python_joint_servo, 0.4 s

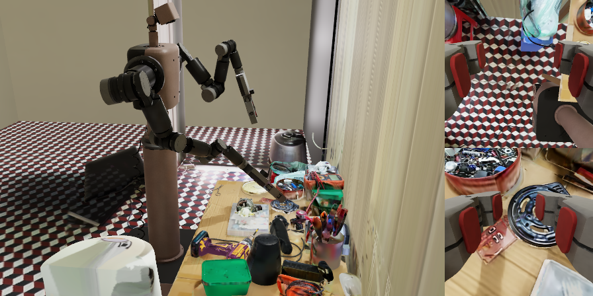R joints -77 114 -146 38 -48 -34 -115, 569 -12 33, 64 30 -71, 44 -90 1, 55. L joints -128 -95 112 -127 -5 147 -27, 431 413 288, 32 -1 -95, -1 -100 0, 106. Camera 484 -1778 915, -10 93 -34, 99 10 0
right.servo_j([-1.350, 1.990, -2.556, 0.655, -0.839, -0.595, -2.010])
right.gripper.move(0.055)
left.servo_j([-2.231, -1.665, 1.948, -2.219, -0.081, 2.559, -0.480])
left.gripper.move(0.106)

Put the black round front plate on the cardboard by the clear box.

right.servo_j([-1.334, 2.002, -2.544, 0.574, -0.907, -0.549, -1.930])
right.gripper.move(0.057)
